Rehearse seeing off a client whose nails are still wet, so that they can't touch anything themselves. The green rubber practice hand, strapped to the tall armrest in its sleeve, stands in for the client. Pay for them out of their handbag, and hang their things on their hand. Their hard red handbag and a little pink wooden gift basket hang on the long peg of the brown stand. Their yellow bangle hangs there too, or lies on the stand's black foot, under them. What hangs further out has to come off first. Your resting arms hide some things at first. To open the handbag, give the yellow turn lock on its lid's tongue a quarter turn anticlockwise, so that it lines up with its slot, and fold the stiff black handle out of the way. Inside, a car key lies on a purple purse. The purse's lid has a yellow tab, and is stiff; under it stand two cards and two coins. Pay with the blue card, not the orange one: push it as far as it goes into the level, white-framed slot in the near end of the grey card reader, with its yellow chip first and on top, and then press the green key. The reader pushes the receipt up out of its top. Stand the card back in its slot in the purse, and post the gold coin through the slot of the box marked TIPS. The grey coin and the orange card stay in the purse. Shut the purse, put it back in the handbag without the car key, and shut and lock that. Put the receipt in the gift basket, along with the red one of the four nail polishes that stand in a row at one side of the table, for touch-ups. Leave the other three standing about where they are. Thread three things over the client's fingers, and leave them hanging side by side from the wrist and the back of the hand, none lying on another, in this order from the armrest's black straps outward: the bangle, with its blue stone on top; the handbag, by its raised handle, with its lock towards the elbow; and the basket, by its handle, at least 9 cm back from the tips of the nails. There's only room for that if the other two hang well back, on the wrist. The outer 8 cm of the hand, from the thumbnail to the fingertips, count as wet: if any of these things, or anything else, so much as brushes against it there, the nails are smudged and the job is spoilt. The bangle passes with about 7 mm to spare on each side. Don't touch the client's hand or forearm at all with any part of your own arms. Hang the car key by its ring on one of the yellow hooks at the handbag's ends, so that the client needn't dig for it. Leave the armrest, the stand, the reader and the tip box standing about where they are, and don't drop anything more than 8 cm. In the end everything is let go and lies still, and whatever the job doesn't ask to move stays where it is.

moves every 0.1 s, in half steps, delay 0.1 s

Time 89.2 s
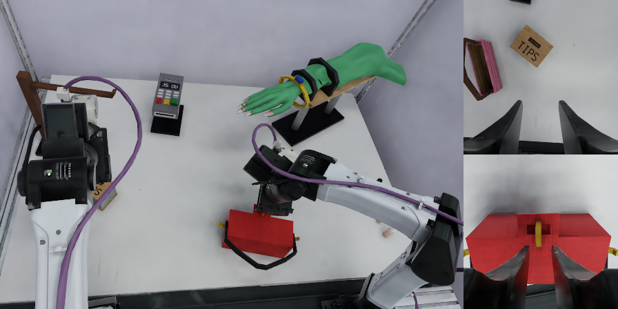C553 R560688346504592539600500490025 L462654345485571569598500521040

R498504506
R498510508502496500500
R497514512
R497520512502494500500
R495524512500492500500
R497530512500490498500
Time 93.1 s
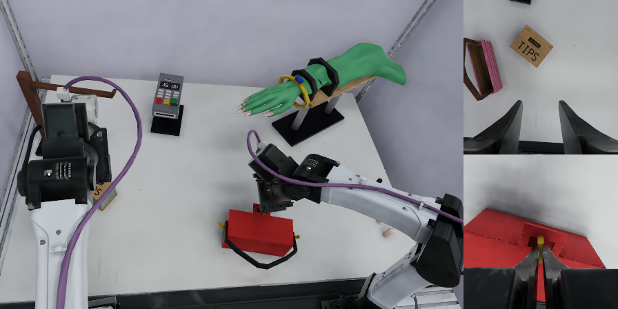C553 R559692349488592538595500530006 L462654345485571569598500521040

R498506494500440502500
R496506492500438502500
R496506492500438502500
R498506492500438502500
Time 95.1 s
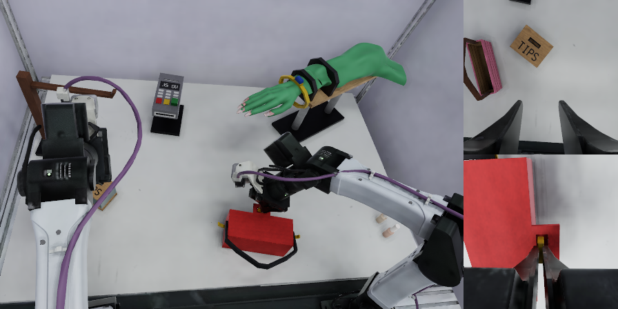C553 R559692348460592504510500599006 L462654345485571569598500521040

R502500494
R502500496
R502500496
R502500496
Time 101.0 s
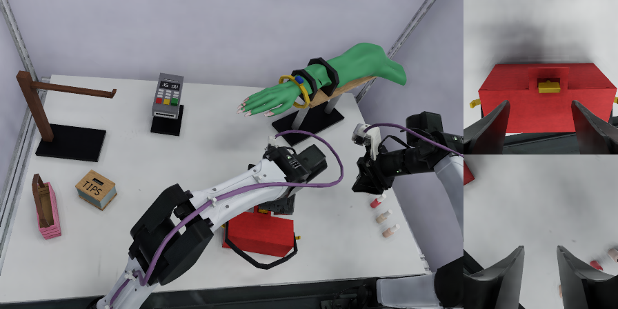C553 R616671361453584528553501585035 L560687348504591541600500491067

L512518507
L512518507
L508514504
L506510502
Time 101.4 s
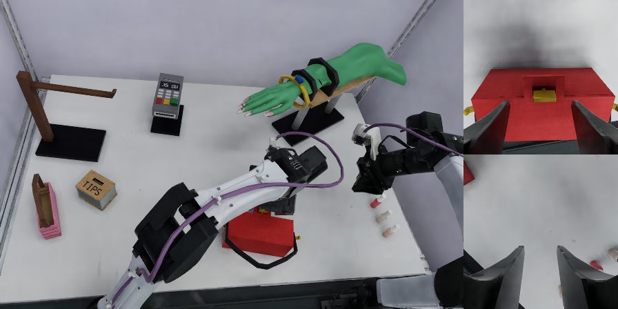C553 R616671361453584528553501585035 L562689349504591541600500491067

L504506500
L502504500
L502504500
L502506500
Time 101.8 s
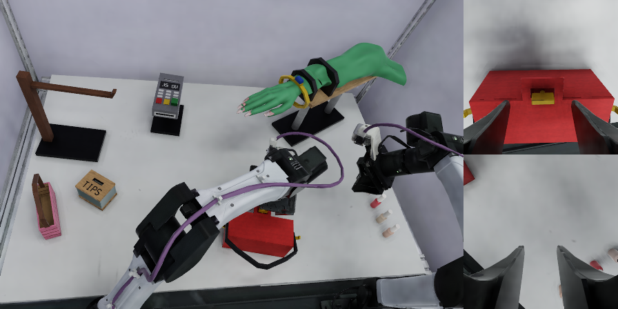C553 R616671361453584528553501585035 L562689349504591541600499491067

L500506498
L498506496
L496504496
L496500496
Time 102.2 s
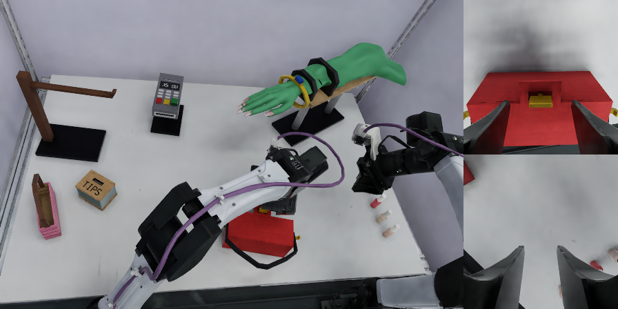C553 R616671361453584528553501585035 L563690350504591541600500491067

L496500496
L496500496
hold
hold
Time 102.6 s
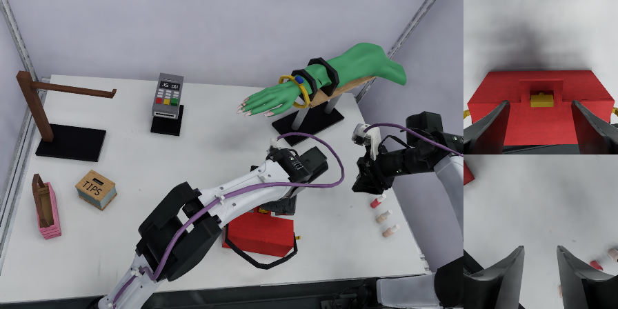C553 R616671361453584528553501585035 L562690349503591541600500491067

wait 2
L500506504
L502514508
L502518510
L503524512
L503526514
L503528514
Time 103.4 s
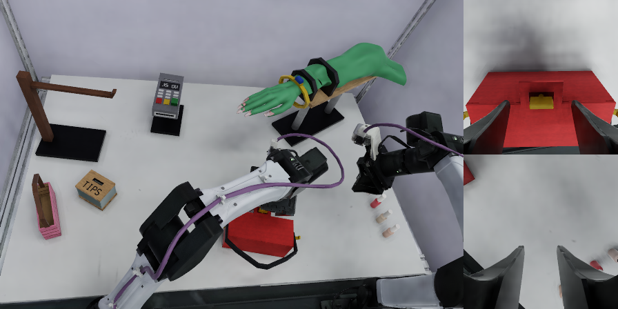C553 R616671361453584528553501585035 L563691350503591541600500491067

L503530512
L500528510
L496526506
L494522504
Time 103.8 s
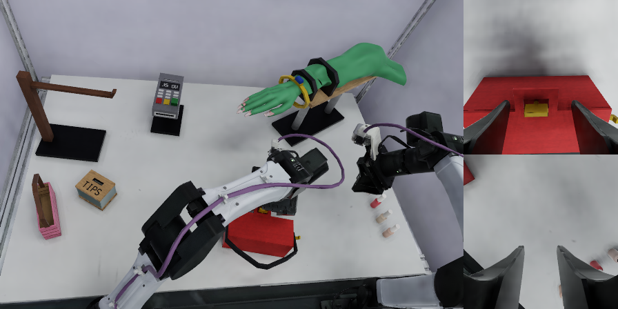C553 R616671361453584528553501585035 L564693351504591541600500491067

L492520504
L492520502
L492520502
L492518502
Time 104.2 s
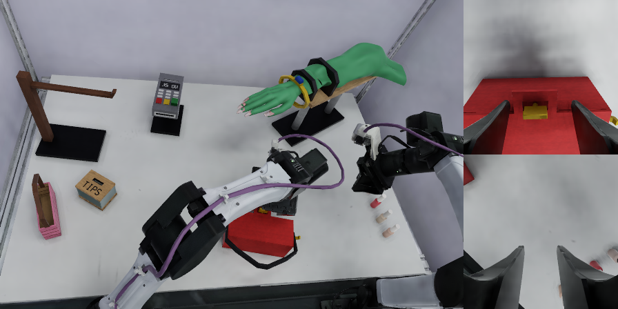C553 R616671361453584528553501585035 L564693351504591541600500491067

L494512504
L496506504
L498502504
hold
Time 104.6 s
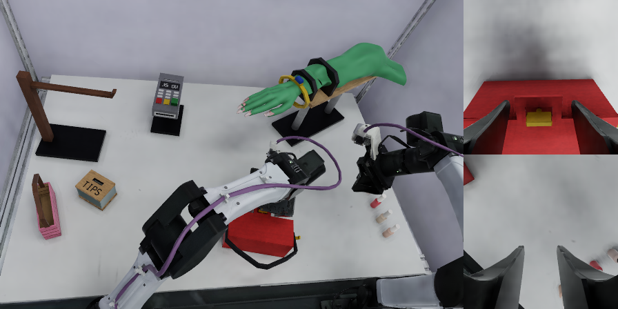C553 R616671361453584528553501585035 L563695351503591541600500491067

hold
hold
L500500498498500502460
L500500498498500500460
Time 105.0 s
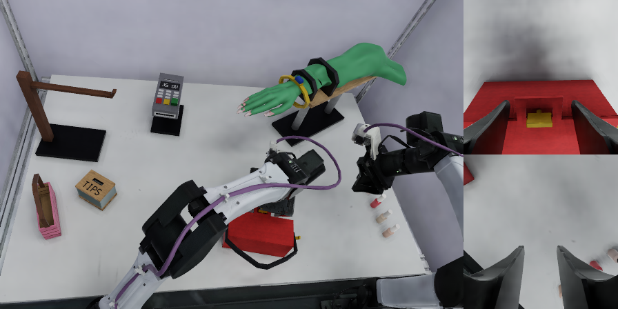C553 R616671361453584528553501585035 L563695351503591541600500491057

L500498498498500500460
L500498498498500500460
L500498498498500500460
L500498500498500500460
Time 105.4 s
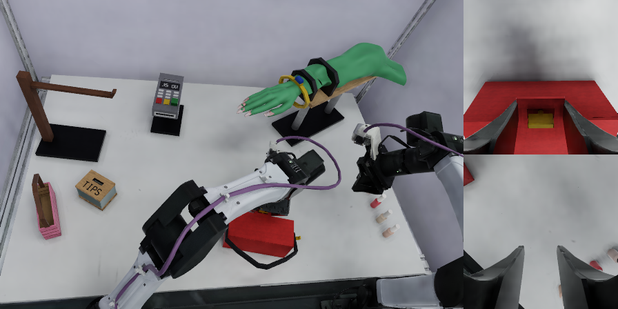C553 R616671361453584528553501585035 L563696351503591541600501490046

L500486498508500500490
L500472498518500497490
L500460498530498497490
L498448500542498496490
L496442502550496496490
L496438506556496493490
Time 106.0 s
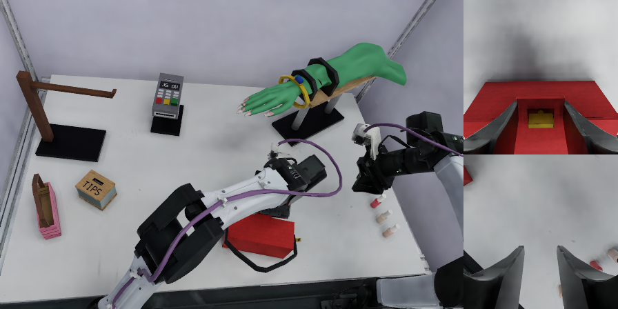C553 R616671361453584528553501585035 L563694350504588547599501489046

L494434508558494491490
L494434508560494491490
L494436508560492491490
L494436508560492491490
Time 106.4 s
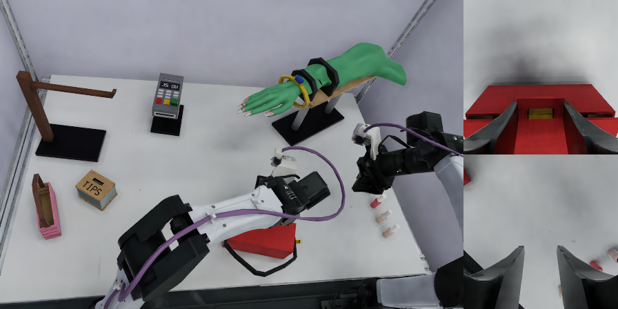C553 R616671361453584528553501585035 L563689347508575566599500488046

L494440504560492491490
L494444502560492491490
L494452500556492491490
L494460498550492494490
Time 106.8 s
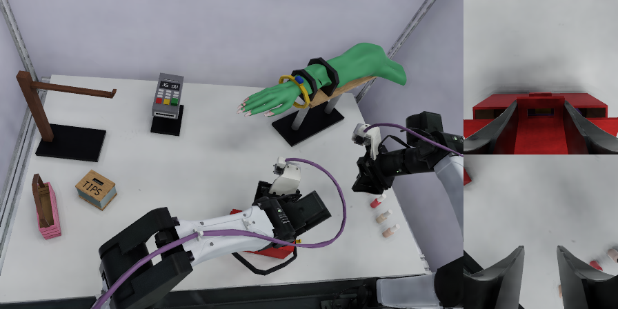C553 R616671361453584528553501585035 L563684346509559580599500488046

L494470500536492494490
L494478500524494495490
L496486500514496497490
L496486498512496497490
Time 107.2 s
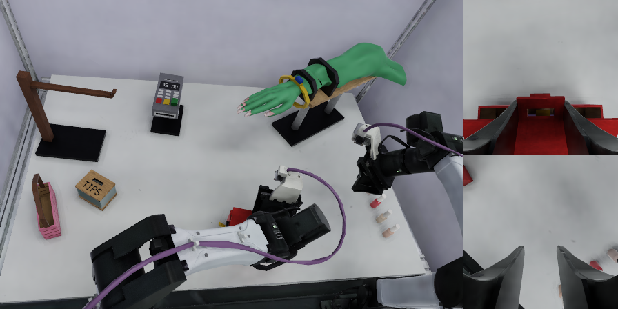C553 R616671361453584528553501585035 L563681346509547588599500490046

L494486498510496498490
L494486498510496498490
L494488498508496498490
L494488500506498498490
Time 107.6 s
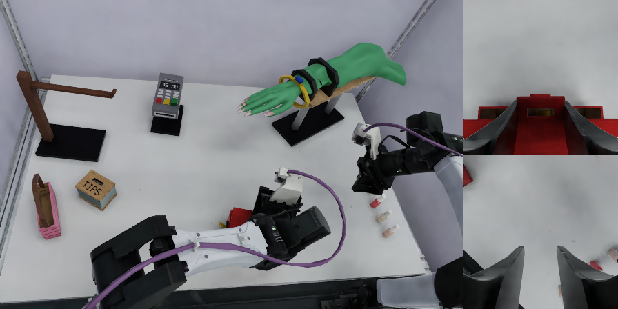C553 R616671361453584528553501585035 L563681346509545589600500490046

L496490500
L496492500
L496492502
L496492502
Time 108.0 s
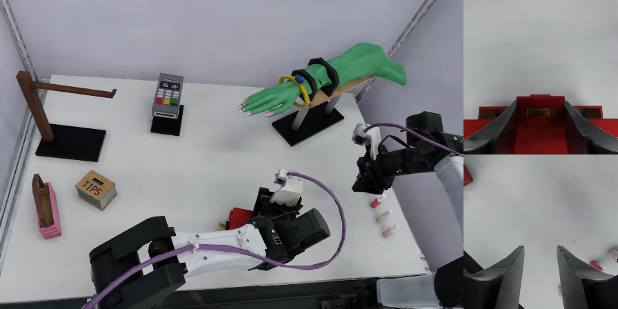C553 R616671361453584528553501585035 L563681346509543590600500490046

L496494502
L498494500
L500494500
L500494500
L500494500
L500494500
L502494500
L502496502
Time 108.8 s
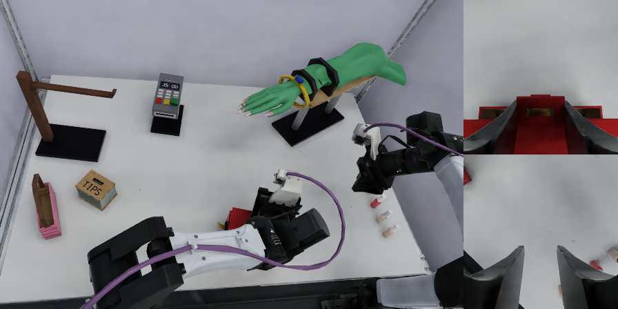C553 R616671361453584528553501585035 L562680346508543590600500490046

L502496502
L502496502
L504496500
L504496500500500498519
L504496500500500498519
L502496502500500498518
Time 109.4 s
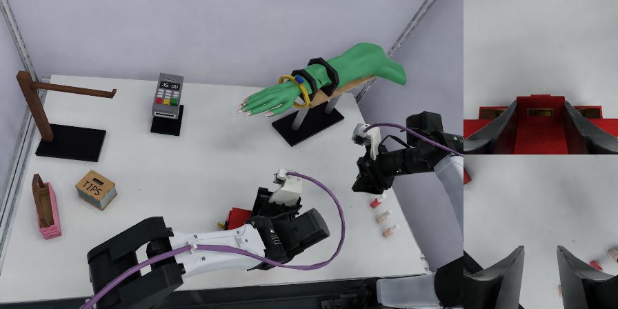C553 R616671361453584528553501585035 L562680346508543590600500491054

hold
L504502500
L504504500
L504504500
L504504502490500500500
L504506500480500503500
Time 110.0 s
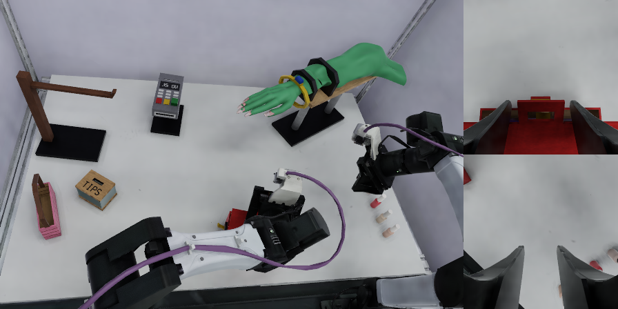C553 R616671361453584528553501585035 L562679346509543590600500491064

L504510500466500504500
L500526498452502506500
L494548494443504513500
L491562486435506517500
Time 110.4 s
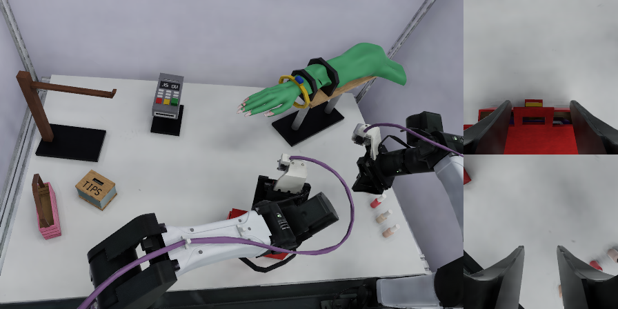C553 R616671361453584528553501585035 L564673348509551586600495492064

L491564478431506517500
L491562472429506518500
L489558471429506516500
L486556469429506516500
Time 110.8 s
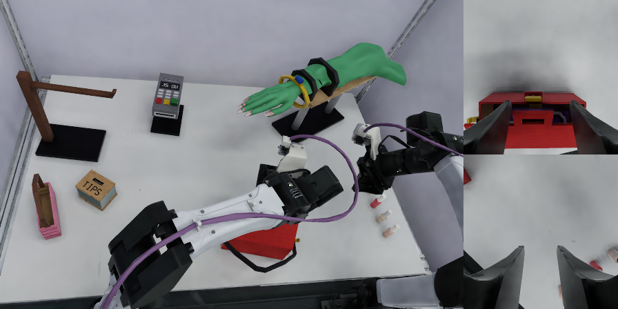C553 R616671361453584528553501585035 L565675350508570571600497492064

L484554467429506516500
L484552465429506514500
L484550461433506513500
L484546461439506513500
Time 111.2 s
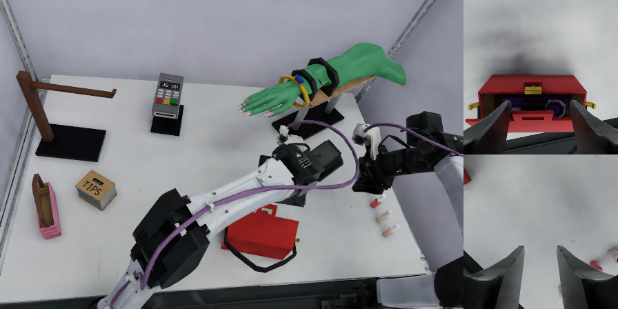C553 R616671361453584528553501585035 L565677351506586551600498492064

L484542461453506512500
L486536463464506510500
L486532465474506509500
L491528474480504507500
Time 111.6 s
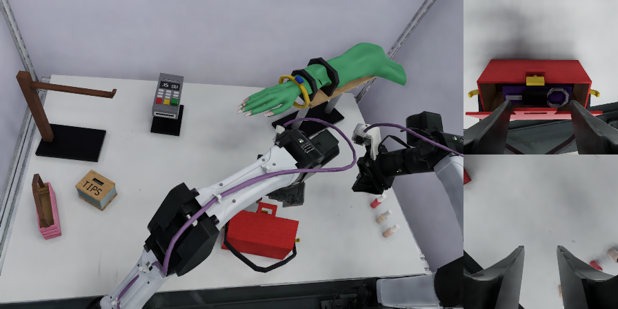C553 R616671361453584528553501585035 L564679349504593536600499492064

L495526482484504505500
L497524484484504505500
L497524488488504505500
L498518494492502502500
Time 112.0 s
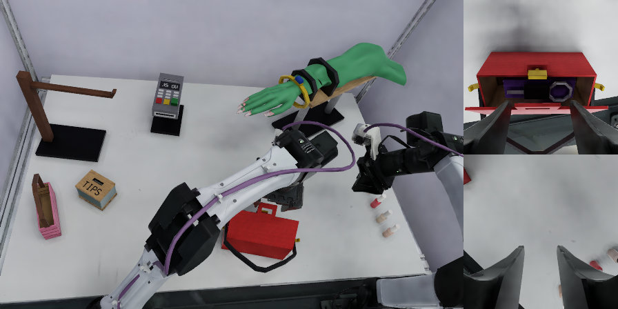C553 R616671361453584528553501585035 L563681346502595530600500491064

L496510496
L496504498
L496504500
L496504498
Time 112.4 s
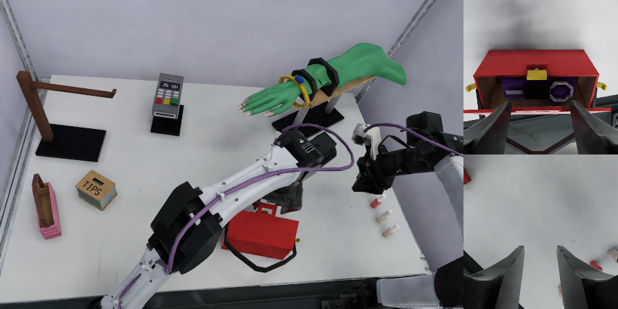C553 R616671361453584528553501585035 L563682346502596529600500491064

hold
hold
L502494502
L504490504
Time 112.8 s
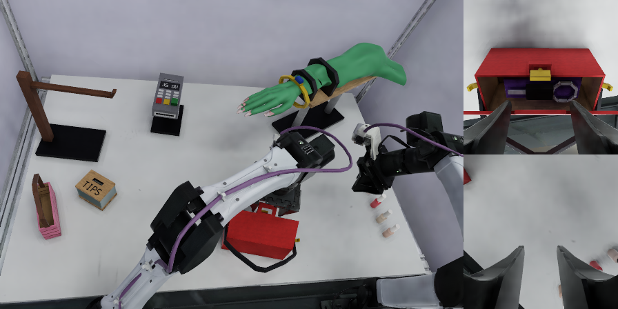C553 R616671361453584528553501585035 L562683346501596527600502491064

L504490504
L502490504
L502492504
L502492502
L502492502
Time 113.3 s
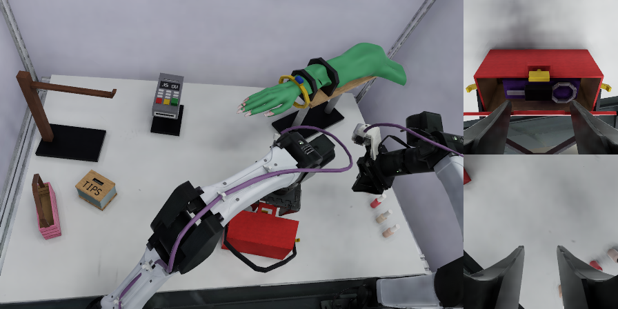C553 R616671361453584528553501585035 L563683346501596528600501491064

L500492502
L500492502
L500492502
L500492502502500500460
L500492502500500500460
L500492502500500500460
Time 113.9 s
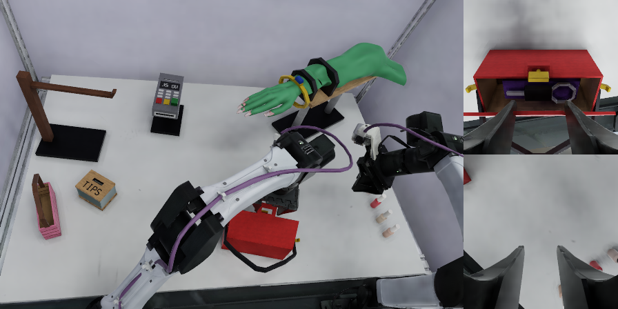C553 R616671361453584528553501585035 L563683346501596528600501491046

L500494500500500500460
L500498498500500500460
L498502496498500502460
L498492492508500500490
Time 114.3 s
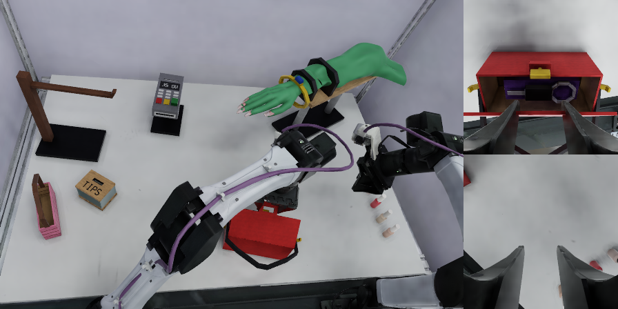C553 R616671361453584528553501585035 L563682346502596529600501491046

L497482488518500499490
L495474482532500496490
L497466478542500496490
L503468478550498494490
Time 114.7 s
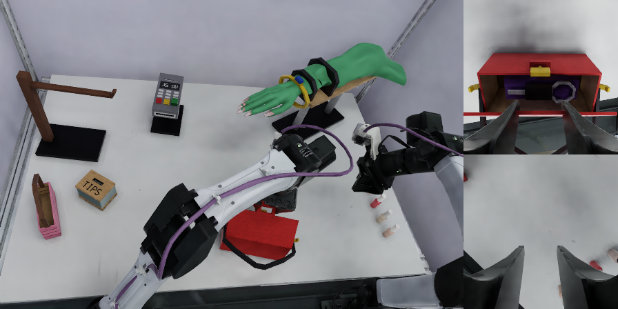C553 R616671361453584528553501585035 L561679344502593537599502490046

L509470484552496491490
L511480489554494489490
L510484494554494489490
L510484496556492489490
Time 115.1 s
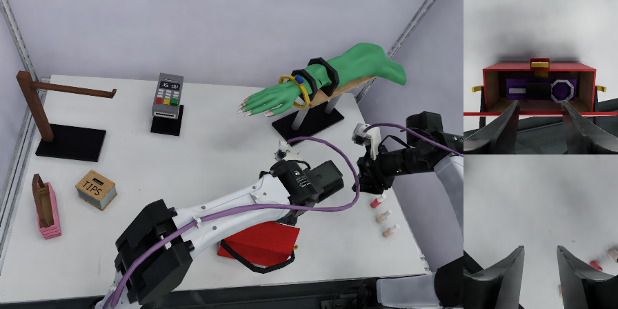C553 R616671361453584528553501585035 L560676338505584554599502488046

L508482498558492489490
L508482498559490487490
L506484496559490487490
L506484496561488487490
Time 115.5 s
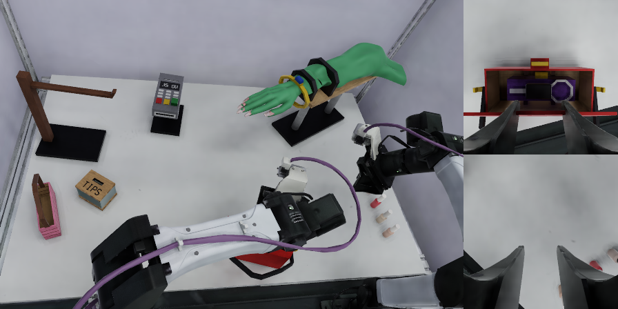C553 R616671361453584528553501585035 L560674333508571570599502486046

L504484496561488487490
L504486494561488487490
L502490490559488487490
L499494488559488487490
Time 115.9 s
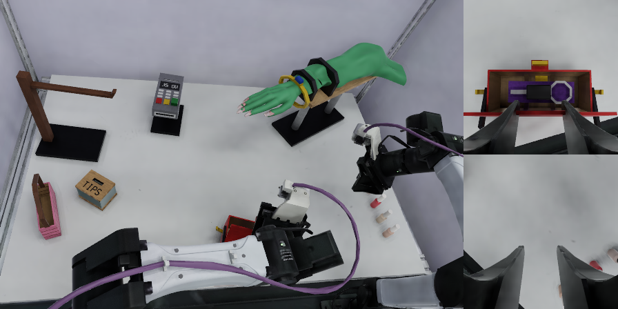C553 R616671361453584528553501585035 L560672328511548587599502486046

L499498486557488487490
L498498492544490490490
L498500492540490492490
L496502492534492494490
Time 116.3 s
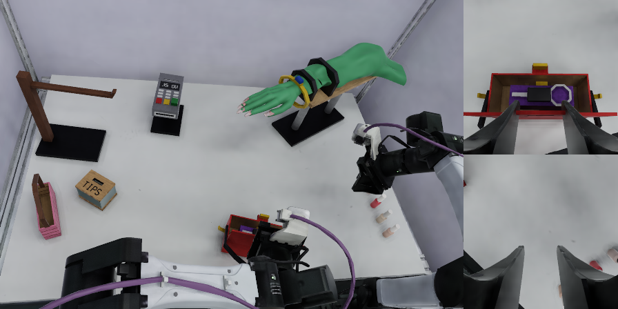C553 R616671361453584528553501585035 L561672325512530595599499488046

L493504488536492494490
L493502488530494497490
L491504488528494497490
L491504488528494497490
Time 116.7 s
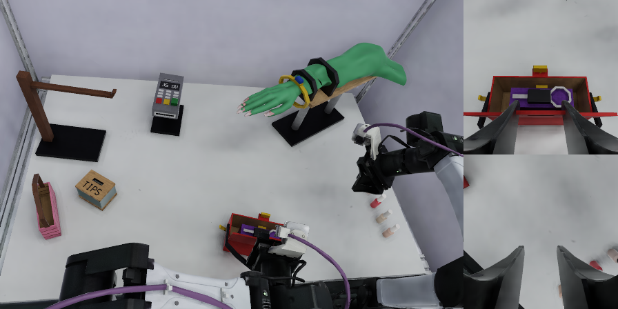C553 R616671361453584528553501585035 L561672323512516598599498488046

L491504486528492497490
L492504490522492497490
L492502496514492499490
L494504498508492500490
